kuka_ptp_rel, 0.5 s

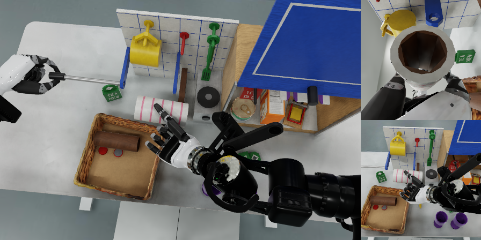R joints 72 -14 11 106 99 -37 37, 391 78 162, 72 69 6, -2 11 -99, 55, tips -3 130 205, 0 187 210, -19 118 166, -41 124 160, -62 131 156. L joints -28 64 -36 -69 70 8 -32, 463 345 129, 30 -74 -60, 91 2 42, 14, tips 13 125 199, 15 160 215, 27 115 170, 49 119 164, 70 124 158. Camera 176 0 757, 32 3 -95, 13 -99 1

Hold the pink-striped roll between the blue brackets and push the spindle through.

R: PTP_REL {A1 7.90, A2 7.35, A3 -8.61, A4 -8.89, A5 0.91, A6 4.54, A7 -0.61}
R: GRIP(11.5)
L: GRIP(0.0)
